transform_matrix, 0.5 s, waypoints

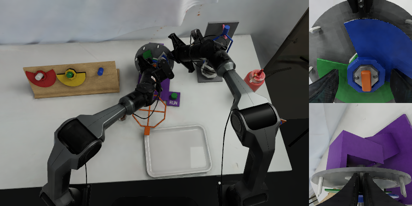R 521 -81 185, 48 52 -70, -48 -51 -71, 5. L 488 -5 155, 85 -12 -52, -51 -46 -73, 59. Camera -5 -8 871, 42 0 -91, -2 -100 -1
right matrix: 0.733 -0.482 0.480 0.521 -0.680 -0.514 0.523 -0.081 -0.005 -0.710 -0.705 0.185; gripper: 0.005
left matrix: 0.152 -0.507 0.849 0.488 -0.881 -0.459 -0.117 -0.005 0.449 -0.730 -0.516 0.155; gripper: 0.059

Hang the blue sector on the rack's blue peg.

right matrix: 0.724 -0.491 0.485 0.522 -0.689 -0.503 0.521 -0.084 -0.012 -0.711 -0.703 0.184; gripper: 0.000
left matrix: 0.147 -0.514 0.845 0.489 -0.886 -0.448 -0.119 -0.005 0.440 -0.731 -0.522 0.153; gripper: 0.030
